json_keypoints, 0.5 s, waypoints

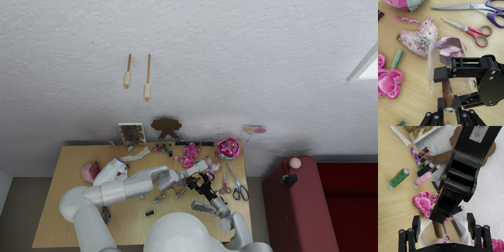R 379 -74 119, 84 51 -19, 45 -43 78, 66. L 373 -50 133, 23 -46 -86, -89 -45 0, 15. Camera 43 -19 1314, 48 -1 -88, -5 -100 -1
{"right": {"points": [278.7, -135.7, 142.2, 359.9, -55.6, 85.3, 398.4, -93.0, 152.7]}, "left": {"points": [345.1, 5.1, 235.6, 357.2, -58.1, 132.7, 388.8, -42.3, 132.8]}}

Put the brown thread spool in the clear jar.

{"right": {"points": [278.6, -135.9, 141.9, 364.6, -60.4, 93.5, 393.4, -88.4, 143.9]}, "left": {"points": [348.8, -7.0, 228.2, 368.2, -65.8, 125.0, 386.0, -56.8, 125.1]}}
